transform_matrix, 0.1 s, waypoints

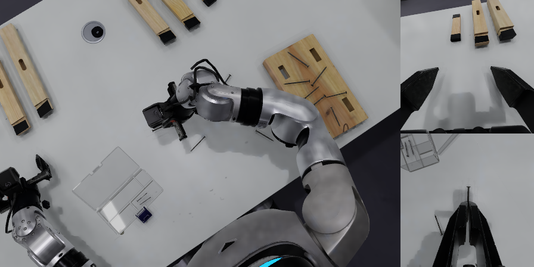R 310 -35 42, 8 47 -88, 98 -19 -1, 2. L 415 278 33, 85 -1 -53, -8 -99 -10, 85. Camera 142 -9 773, 14 -10 -98, -58 -81 0
right matrix: 0.171 0.982 0.080 0.310 0.862 -0.188 0.471 -0.035 0.477 -0.011 -0.879 0.042; gripper: 0.002
left matrix: 0.529 -0.080 0.845 0.415 -0.130 -0.991 -0.013 0.278 0.839 -0.103 -0.535 0.033; gripper: 0.085

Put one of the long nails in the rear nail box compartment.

right matrix: 0.152 0.985 0.078 0.311 0.854 -0.171 0.491 -0.032 0.497 -0.008 -0.868 0.047; gripper: 0.000
left matrix: 0.529 -0.080 0.845 0.415 -0.129 -0.992 -0.013 0.278 0.839 -0.102 -0.534 0.033
